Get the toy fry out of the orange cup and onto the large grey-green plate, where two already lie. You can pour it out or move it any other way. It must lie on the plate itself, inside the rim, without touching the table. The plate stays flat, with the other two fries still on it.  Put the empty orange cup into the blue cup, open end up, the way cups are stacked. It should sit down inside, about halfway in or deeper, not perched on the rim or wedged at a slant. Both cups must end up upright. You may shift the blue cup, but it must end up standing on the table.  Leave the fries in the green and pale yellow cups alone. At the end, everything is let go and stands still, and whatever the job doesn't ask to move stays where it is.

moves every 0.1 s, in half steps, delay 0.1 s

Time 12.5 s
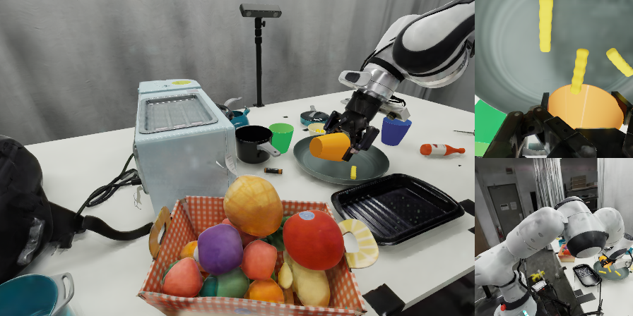C531 R561584384453586480535497406077e665466329

R481490487496496530490
R479490485499494520490
R477490485501494514490
R479490485504494508490
R481490487504494506490
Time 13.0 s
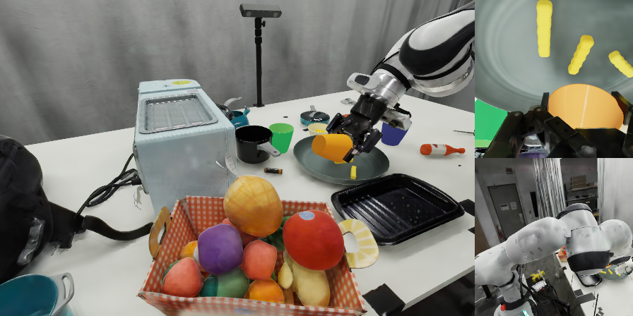C531 R561584384444580477534498406077e672472330

R483490489504494506490
R485492489504494506490
R489494489504496504490
R492498492
R496500492
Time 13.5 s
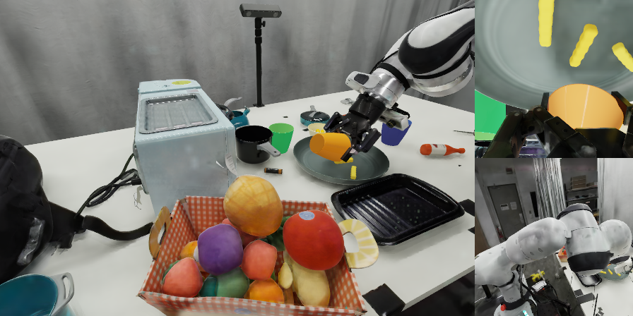C531 R558583383443579478536500407077e672472331

R500500496
hold
hold
R504498500
R504498500
R504498500
R504498500
R504498500
R504498500
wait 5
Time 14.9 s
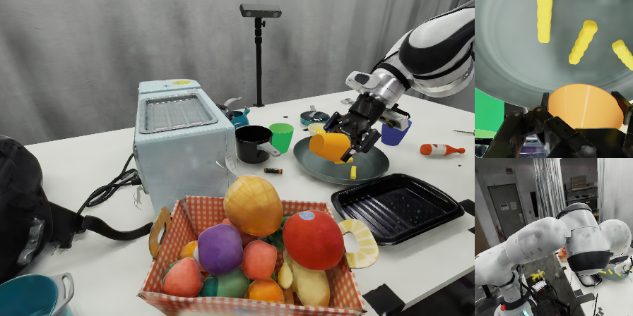C531 R558583382443579478537501407077e670470330

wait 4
R502492500502500492490
R502482502507500484490
R508462504514498469490
R513446509521498455490
R527432516530496440490
R543422521534494430490
R562418530537494424490
